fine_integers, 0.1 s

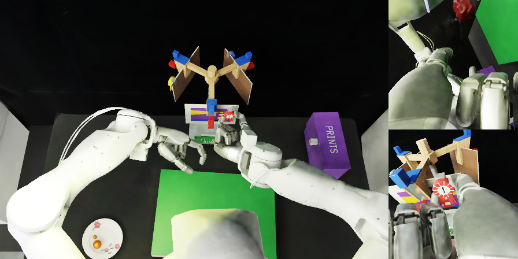R 573 -49 280, 98 13 12, 5 -84 55, 32, tips -48 -77 198, -44 -116 198, -22 -77 99, -1 -79 92, 17 -86 81. L 411 56 263, -72 -53 -44, 69 -50 -52, 47, tips -50 70 198, -48 127 199, -20 76 100, 0 77 94, 19 84 83. Camera 49 44 1232, 45 1 -90, 2 -100 -1
57279,-4930,28018,17713,6651,20733,3229,-4819,-7736,19828,-4428,-11631,19850,-2161,-7695,9946,-124,-7932,9199,1656,-8558,8065,41064,5597,26300,21527,15604,-16582,4733,-5035,7044,19830,-4846,12696,19911,-2029,7582,10002,-8,7749,9391,1881,8437,8310

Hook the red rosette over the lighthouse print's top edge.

58472,-4903,28905,18091,6599,19756,1890,-4823,-7727,19831,-4427,-11632,19850,-2162,-7696,9945,-125,-7933,9197,1656,-8559,8064,41065,5597,26300,21533,15602,-16603,4961,-4998,7120,19816,-4812,12617,19898,-2038,7596,9986,-12,7755,9384,1873,8449,8299
